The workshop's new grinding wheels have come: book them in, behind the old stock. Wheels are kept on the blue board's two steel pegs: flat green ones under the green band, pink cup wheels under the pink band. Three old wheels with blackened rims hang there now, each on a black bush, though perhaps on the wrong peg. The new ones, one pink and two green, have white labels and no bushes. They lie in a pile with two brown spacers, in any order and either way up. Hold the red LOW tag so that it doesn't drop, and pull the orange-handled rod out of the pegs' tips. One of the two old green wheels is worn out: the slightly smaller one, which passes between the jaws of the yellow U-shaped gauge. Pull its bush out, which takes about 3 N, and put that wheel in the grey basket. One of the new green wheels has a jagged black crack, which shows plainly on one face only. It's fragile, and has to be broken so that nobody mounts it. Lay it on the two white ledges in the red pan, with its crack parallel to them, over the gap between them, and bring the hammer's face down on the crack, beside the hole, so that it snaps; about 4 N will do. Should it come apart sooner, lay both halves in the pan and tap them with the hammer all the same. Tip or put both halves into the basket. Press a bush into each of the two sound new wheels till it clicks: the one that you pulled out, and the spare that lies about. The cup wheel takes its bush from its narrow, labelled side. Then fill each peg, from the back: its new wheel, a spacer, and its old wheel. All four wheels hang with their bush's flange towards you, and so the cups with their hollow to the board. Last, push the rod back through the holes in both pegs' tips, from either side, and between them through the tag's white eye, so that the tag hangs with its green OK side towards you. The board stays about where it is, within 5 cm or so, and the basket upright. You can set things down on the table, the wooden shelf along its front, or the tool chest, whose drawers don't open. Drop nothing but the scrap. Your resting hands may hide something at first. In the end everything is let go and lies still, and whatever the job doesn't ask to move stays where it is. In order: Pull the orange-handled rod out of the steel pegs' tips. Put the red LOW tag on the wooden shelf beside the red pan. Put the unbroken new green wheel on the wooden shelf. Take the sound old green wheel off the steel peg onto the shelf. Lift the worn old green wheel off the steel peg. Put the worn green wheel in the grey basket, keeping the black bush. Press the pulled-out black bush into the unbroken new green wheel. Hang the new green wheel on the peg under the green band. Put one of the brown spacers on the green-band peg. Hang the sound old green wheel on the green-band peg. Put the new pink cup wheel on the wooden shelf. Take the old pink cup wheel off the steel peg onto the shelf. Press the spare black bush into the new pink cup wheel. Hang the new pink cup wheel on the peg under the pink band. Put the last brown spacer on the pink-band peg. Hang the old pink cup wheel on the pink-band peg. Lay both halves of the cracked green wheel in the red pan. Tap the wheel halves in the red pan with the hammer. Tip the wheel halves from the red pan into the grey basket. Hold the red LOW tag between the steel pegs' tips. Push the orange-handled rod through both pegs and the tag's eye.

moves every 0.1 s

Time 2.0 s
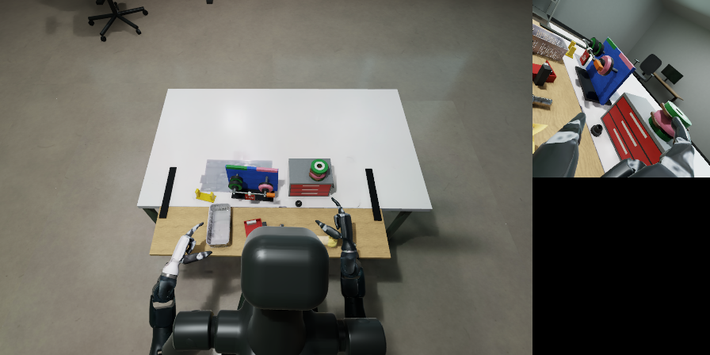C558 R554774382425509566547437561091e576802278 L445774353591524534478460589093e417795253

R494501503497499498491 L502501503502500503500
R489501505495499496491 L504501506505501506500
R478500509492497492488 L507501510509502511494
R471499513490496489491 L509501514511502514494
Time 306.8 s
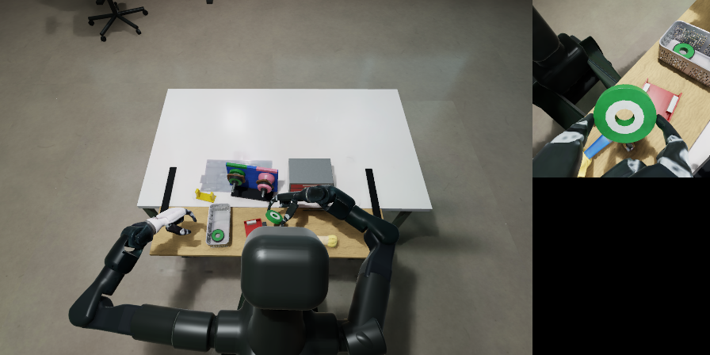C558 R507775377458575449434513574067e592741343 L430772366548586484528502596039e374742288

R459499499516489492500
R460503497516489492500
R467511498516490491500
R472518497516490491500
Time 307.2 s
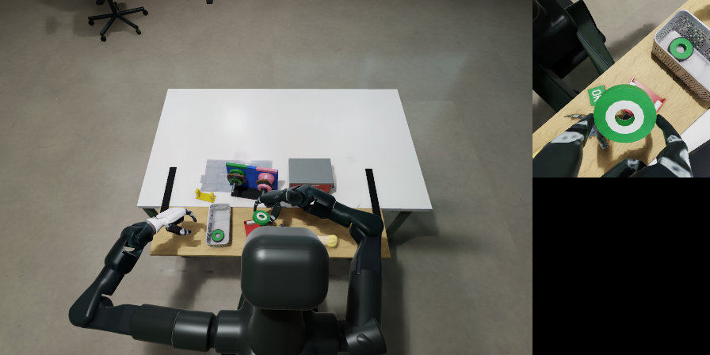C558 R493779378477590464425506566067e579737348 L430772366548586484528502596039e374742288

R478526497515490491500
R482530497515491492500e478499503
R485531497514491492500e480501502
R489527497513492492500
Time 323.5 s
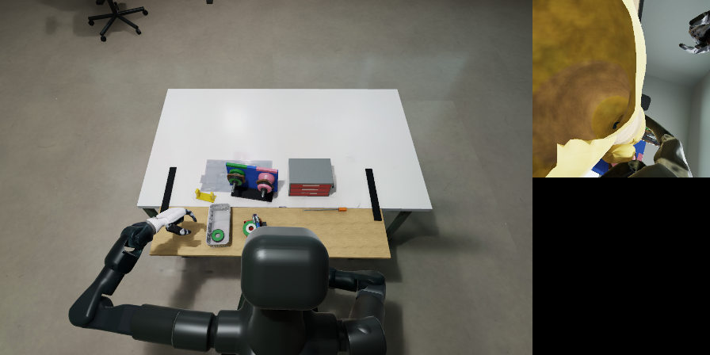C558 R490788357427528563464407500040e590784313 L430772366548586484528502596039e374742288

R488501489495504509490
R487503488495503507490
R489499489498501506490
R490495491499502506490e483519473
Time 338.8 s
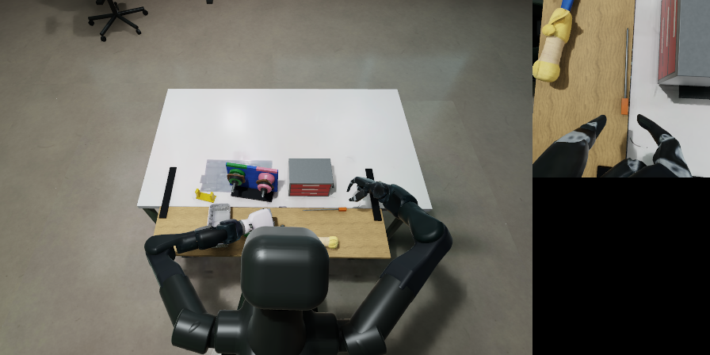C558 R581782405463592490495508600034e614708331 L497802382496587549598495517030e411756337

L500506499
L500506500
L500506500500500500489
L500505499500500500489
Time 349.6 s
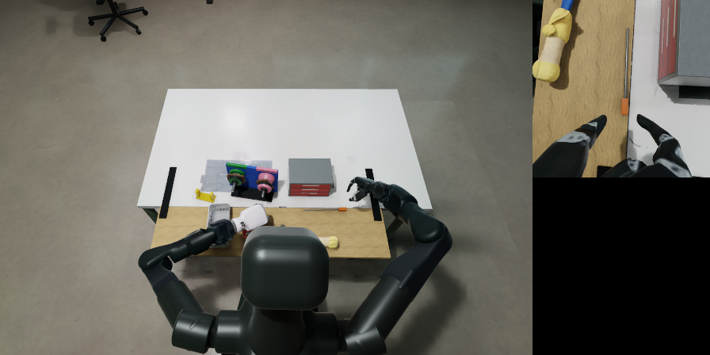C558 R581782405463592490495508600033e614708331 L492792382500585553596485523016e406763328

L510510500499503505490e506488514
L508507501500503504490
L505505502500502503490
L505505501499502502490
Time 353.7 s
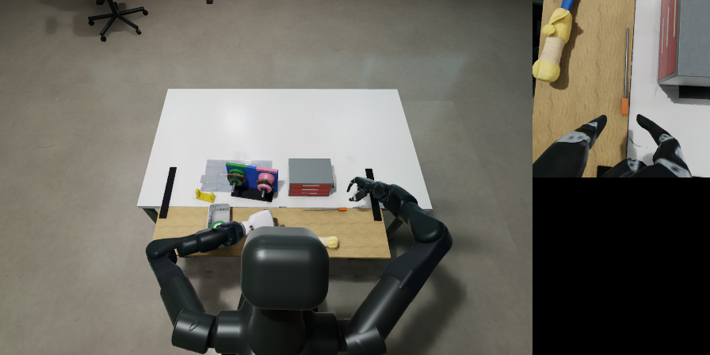C558 R581782405463592490495508600033e614708331 L497803381496586551598494518028e411760334

L501478499498498499505
L501480498497496497507
L502485496495493495506
L502496492491490494507
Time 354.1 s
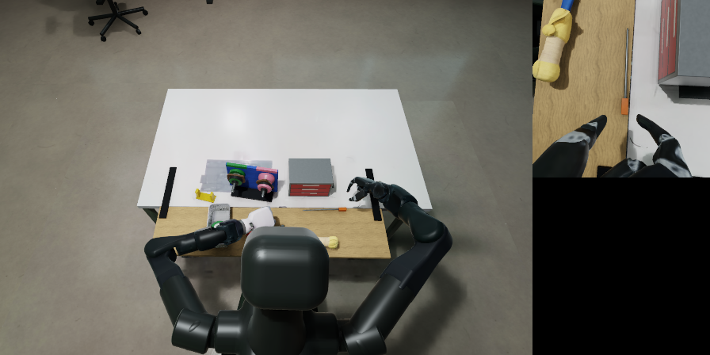C558 R581782405463592490495508600033e614708331 L498796380496589545596491526033e411758335

L504502489489488493506
L504507486488487492507
L506508484488488492505
L505508484487488492506
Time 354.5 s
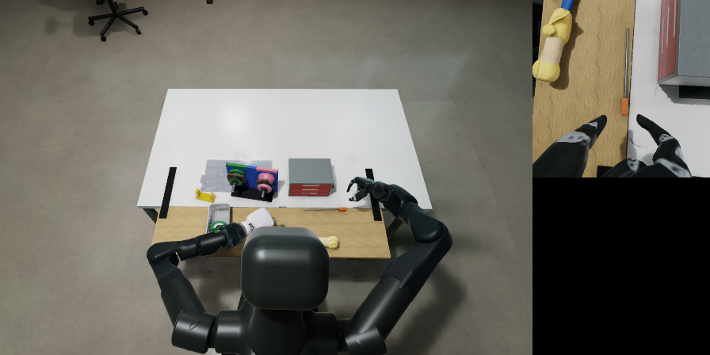C558 R581782405463592490495508600033e614708331 L498798377497595532590488543037e412763333

L505508485487488492506e511532483
L505507486488487492507e514536480
L506508485487487490505
L506508485487487490506
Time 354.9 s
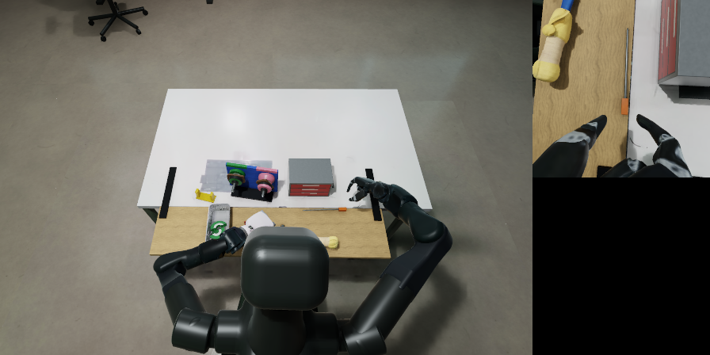C558 R581782405463592490495508600033e614708331 L499801371504599514577488562042e416775326

L504508485487487491506e518531479
L505508484487488492507e522534476
L507508484487487491506
L506507485488487491507
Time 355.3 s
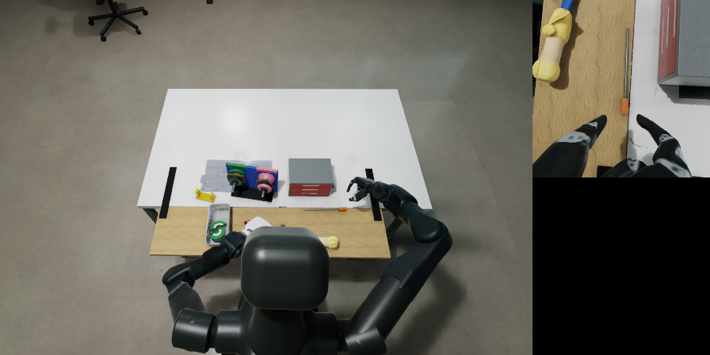C558 R581782405463592490495508600033e614708331 L500804366513599498564493577048e423785318

L505506487490489493506
L504504490492492494500e522522479
L505503491493494494500
L504504491493493495500
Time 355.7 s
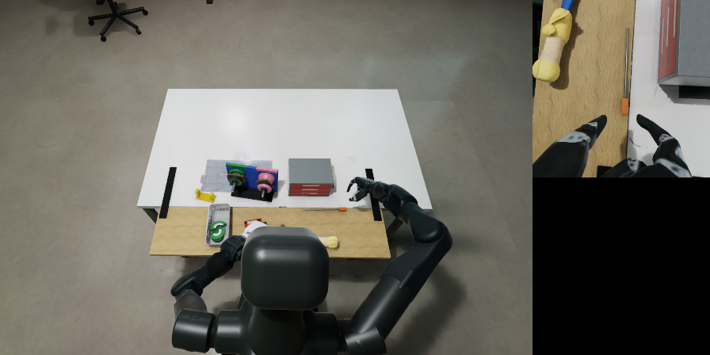C558 R581782405463592490495508600033e614708331 L501805363520597490554497584050e429792312

L502504492493493495500e523517481
L504502493495495496500
L503502494496496497500
L503502494496497497500
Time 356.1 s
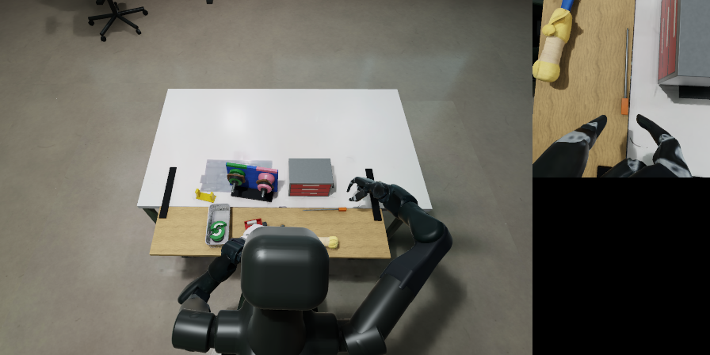C558 R581782405463592490495508600033e614708331 L502806360525596486548501588050e435797307

L501501497497498498500e516509489
Le514507491
L502500498
hold
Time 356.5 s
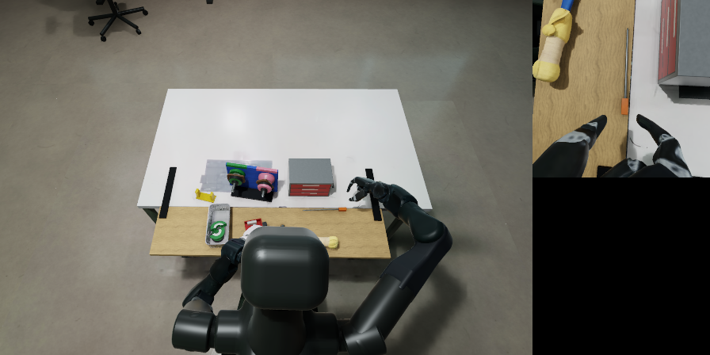C558 R581782405463592490495508600033e614708331 L502806360527595484546501589050e439799304

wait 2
L501503499
L502505499
L502509499500500499496e516508486
L501511499e519510483
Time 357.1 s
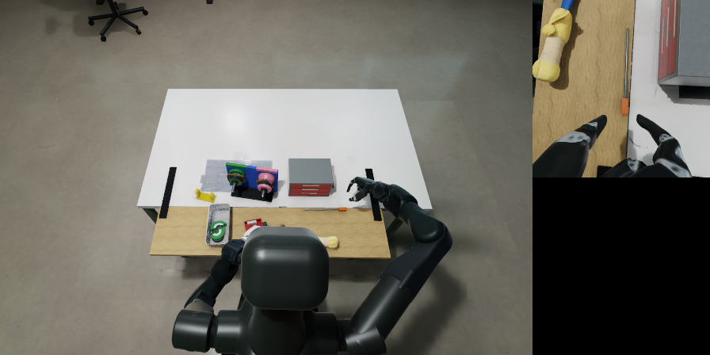C558 R581782405463592490495508600033e614708331 L502808360527595485547501588050e441800302

L502510498
L501509499
L500508500
L500508500e511504491
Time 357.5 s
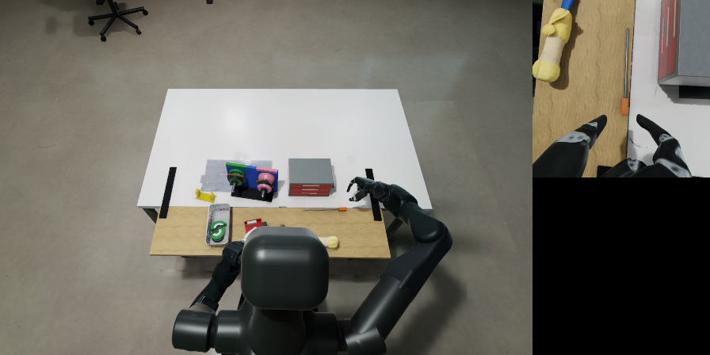C558 R581782405463592490495508600032e614708331 L502811359527595484547501588050e443802298

L500506499e512504492
L501505499
L500505500
L499504500499500500488
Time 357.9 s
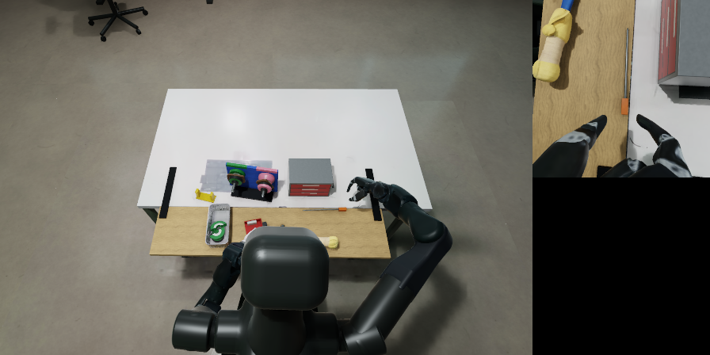C558 R581782405463592490495508600032e614708331 L503813359528595484547501588048e446802296

L500502500499500500488
L500502500499500501460
L500501500500500501464e505501498
L499501500500500500468e505501498
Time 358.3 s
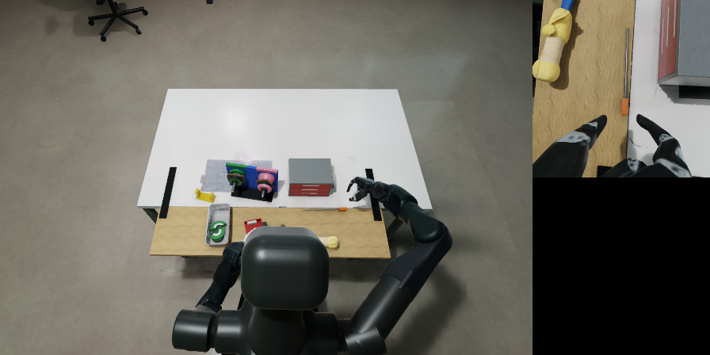C558 R581782405463592490495508600032e614708331 L503813359527595484547501588039e446803296

L500501500499500500468
L500501500499500500468
hold
hold
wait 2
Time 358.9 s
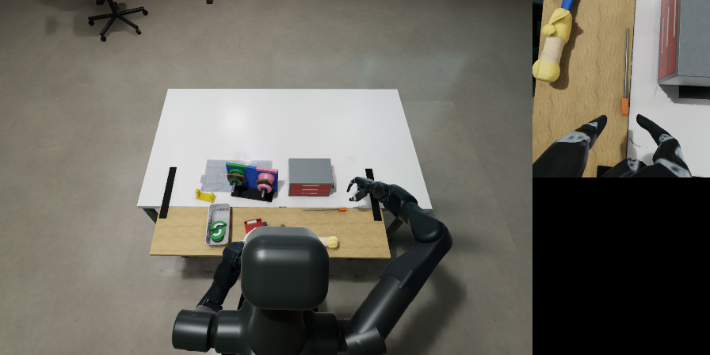C558 R581782405463592490495508600032e614708331 L503813359528595484547501588039e447803296

L500492500
L500484500
L500476501
L501471503503499499490
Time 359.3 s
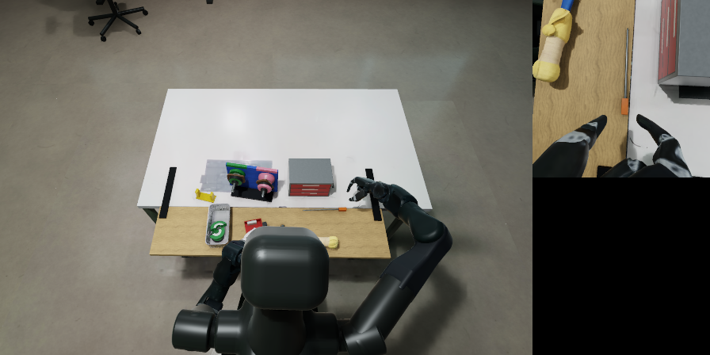C558 R581782405463592490495508600032e614708331 L502809358527594480546505588039e447802298

L502478504504499499490
L502488503504501500490
L500495502
L500496502
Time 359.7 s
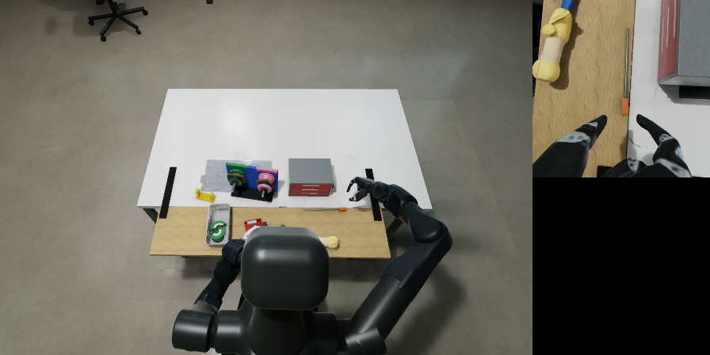C558 R581782405463592490495508600032e614708331 L503806359528594482546503589039e446801301

L500496502
L500496502
L500497501
L500498501
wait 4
R500514500 L499497499502501501490
R500528500 L499494497504502502490
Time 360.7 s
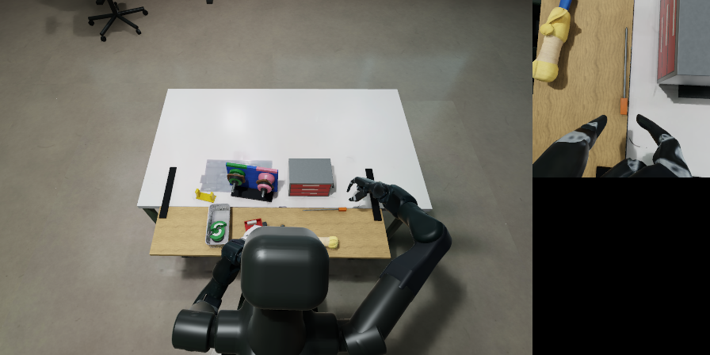C558 R582782405463592491495508600032e614709331 L503805359528595484547502588038e446801301

R500540498 L498492495507504504490
R499544496 L497491494508505505490
R499545496 L496490493509505505490
R499544496 L495488495512506507490
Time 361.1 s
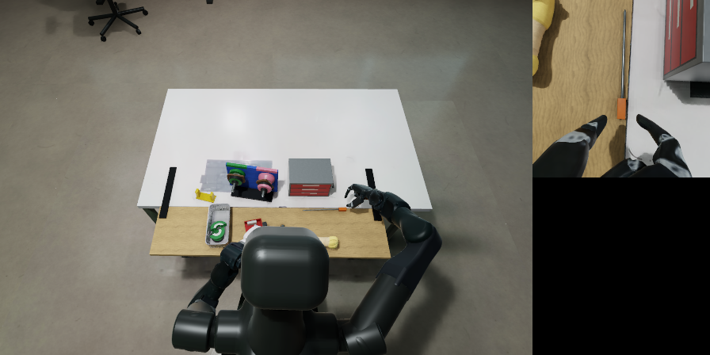C558 R582796405463592491496508600032e612718334 L502801357522597493551494586038e443800301

R499543496 L494487496514508508490
R499529497e498526500 L493489503515509508490
R498515497e501515498 L491491511515508509490
R500507497 L490494516515507509490
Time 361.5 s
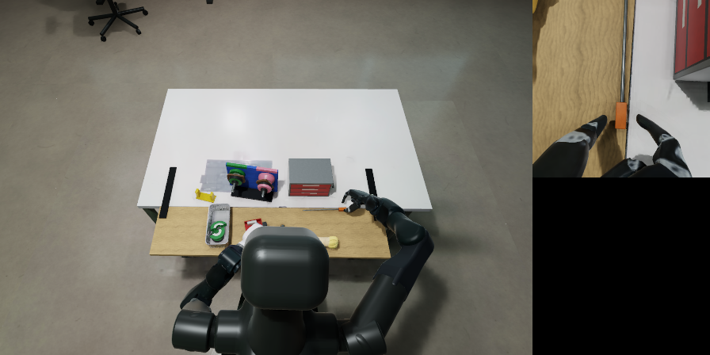C558 R581806405463592490495508600032e610727334 L499796359512598514563482575038e436798303

R502503498 L491495519515508509490
L490497520515508510490
L489498521515507510490
L490498521515508509490
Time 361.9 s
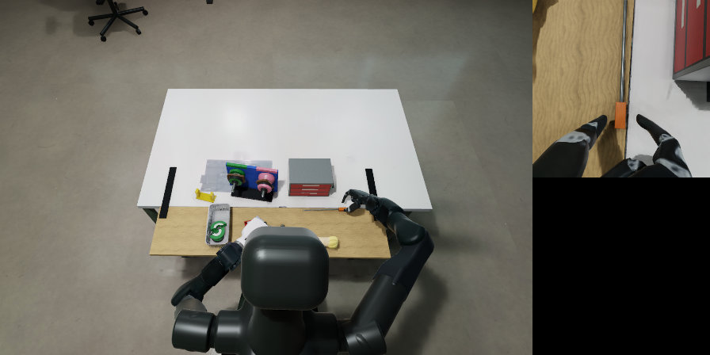C558 R581806405463592491495508600032e611727334 L497793367505593535573473562038e428795306

L490498521514508509490e474485509
L489498521514507510490e473483510
L488498521515507510490
L490498520515508510490
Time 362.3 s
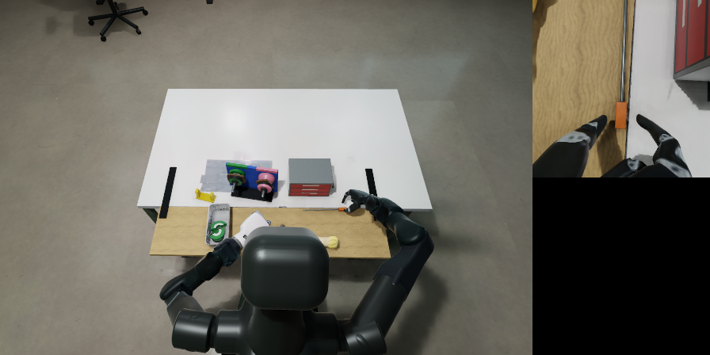C558 R581807405463592490495508600032e611727334 L494791375500583555583469547038e419789310

L489499520514508510490
L489498521514508509490e475477512
L489498521514507509490e475475513
L488498522515507510490
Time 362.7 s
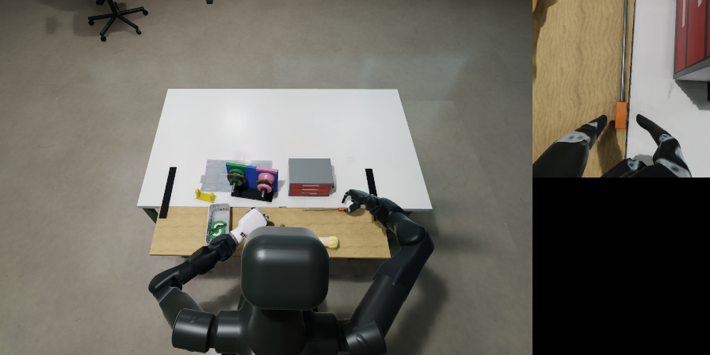C558 R581807405463592490495508600032e611727334 L491790383499569572590470530038e411782314

L489498522515507510490
L489499522514507510490
L490501521514507509490e488480511
L491503522514507509490e490482512
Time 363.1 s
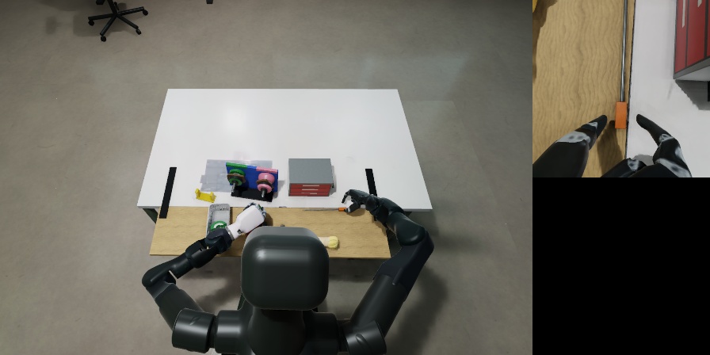C558 R581807405463592490495508600032e611727334 L488788392501551586596475513038e407776317

L492505523514507510490
L493506523514507509490
L494507523514507508490
L494509523513507508490
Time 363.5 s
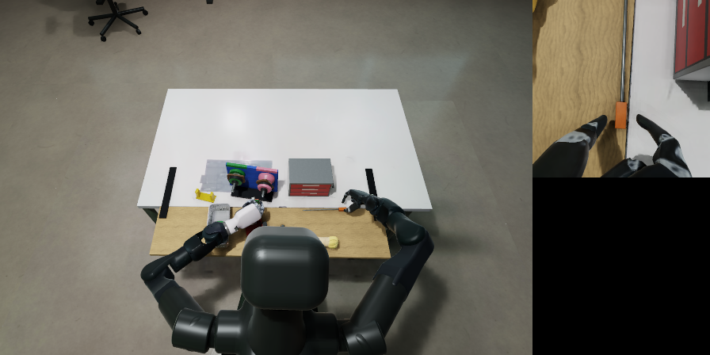C558 R581807405463592490495508600032e611727334 L486790400507532594599485498038e407773320

L495508521512505507490
L496505516509503506490
L499504512506503504490
L499503510506504503490
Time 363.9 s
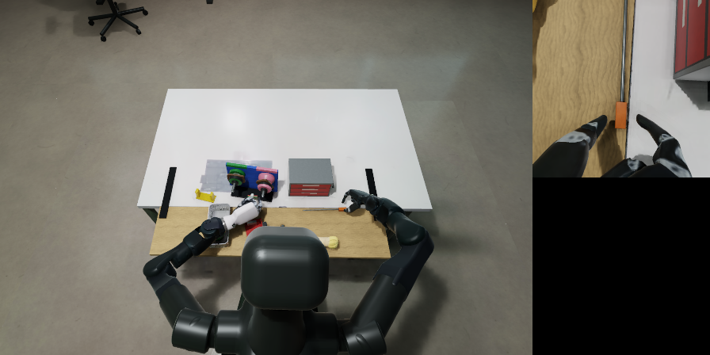C558 R581807405463592490495508600032e611727334 L485792406511520597599493490038e409771323

L499503510506503503490
L499504509505502503490
L500503507504502502490
L500502507504502502490e508507501
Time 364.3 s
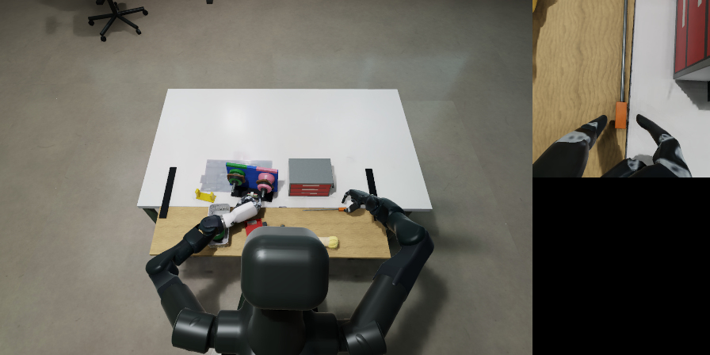C558 R581807405463592490495508600032e611727334 L484792409515513598599498485038e410771325

L499503508505502503490e509508500
L499502506
L498504502
L500502500
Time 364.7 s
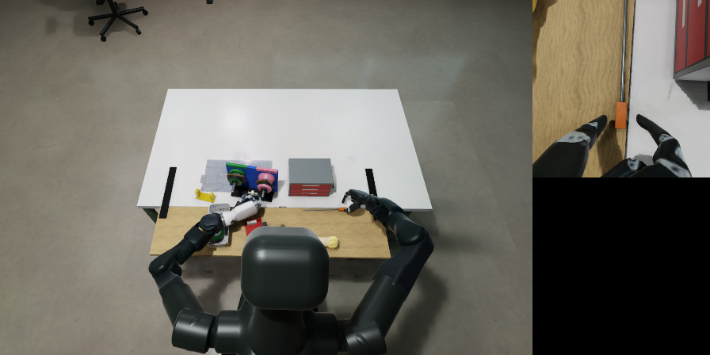C558 R581807405463592490495508600032e611727334 L484792410516510598599501484038e412773325

L500502500
L500502500
L500503499
L500502499
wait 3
R500502500
R500505500501500501500
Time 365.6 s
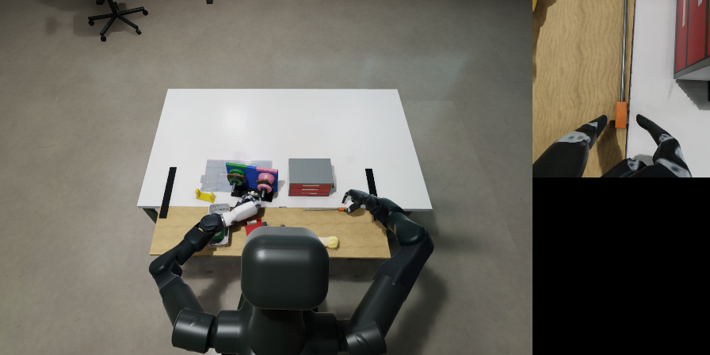C558 R581807405463592490495508600032e611727334 L484793410516510598599501484038e413773325

R500509501501500501494
R500512500500500500494
R498509500
R497507500
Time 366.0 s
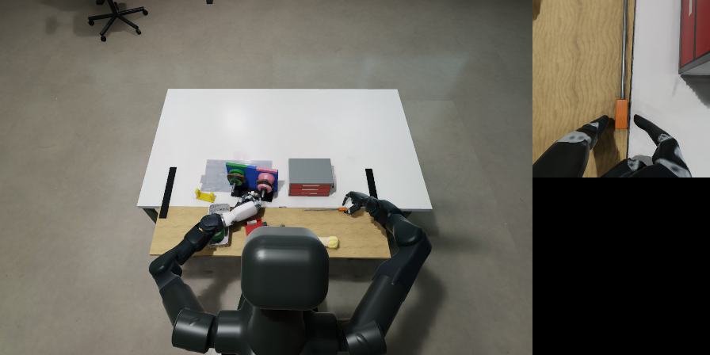C558 R582810404463592490495509599027e610730335 L484793410516510598599501484038e413773325

R498507501
R499508501
R499507501
R498505501
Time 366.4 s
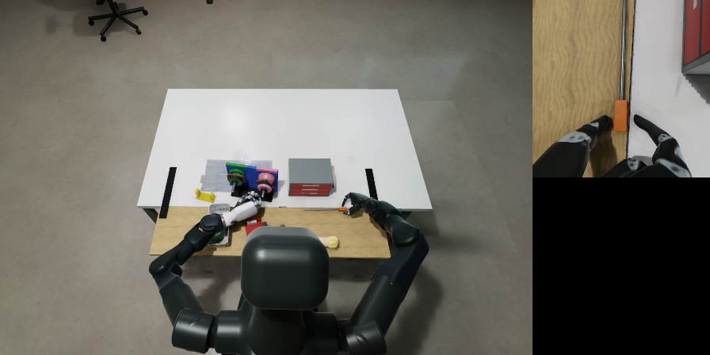C558 R582813404463592490495509599027e609732335 L484793410516510598599501484038e413773325

R498504501501500501490
R499503501501500501490
R499503500501500500483
R499501501501500500487
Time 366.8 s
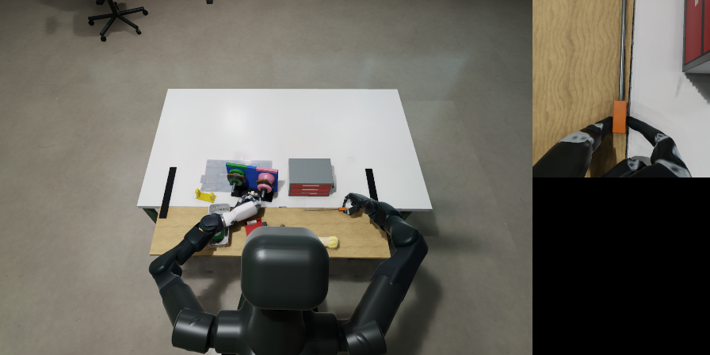C558 R582814405463592491496508600012e609733335 L484793410516510598599501484038e413773325

R499500501501500500493
R499500501501500500493
R499500501501500500493
hold
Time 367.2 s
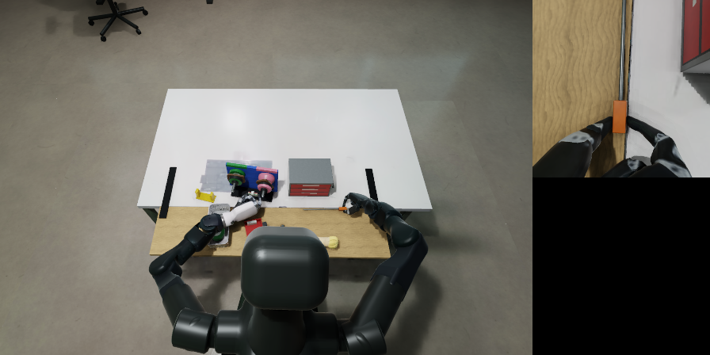C558 R582814405463592492496507600012e609733335 L484793410516510598599501484038e413773325

hold
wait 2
R500491500
R500482500
R501476500
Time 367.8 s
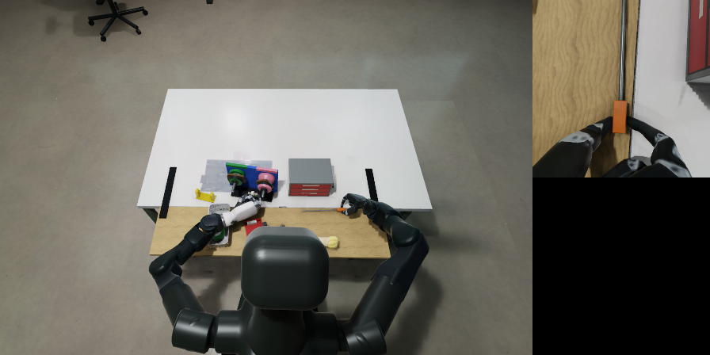C558 R579812403462592490494508599012e609731335 L484793410516510598599501484038e413773325

R502471503
R504479504
R503488503
R501496501
